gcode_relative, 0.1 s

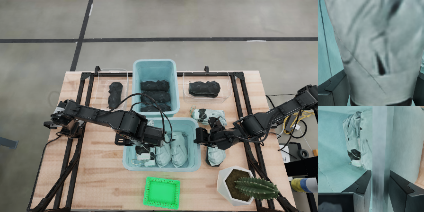R -88 -149 174, 3 68 -73, -2 -73 -68, 16. L -93 85 190, 1 -9 -100, -5 -99 9, 54. Camera -260 7 934, 41 1 -91, 0 -100 -1

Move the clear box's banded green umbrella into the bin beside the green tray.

T1 G91 G1 X0.0 Y0.0 Z0.0 A0.0 B0.0 C0.0 S0.0
T2 G91 G1 X-0.6 Y-4.0 Z-5.3 A0.3 B0.0 C0.2 S13.8
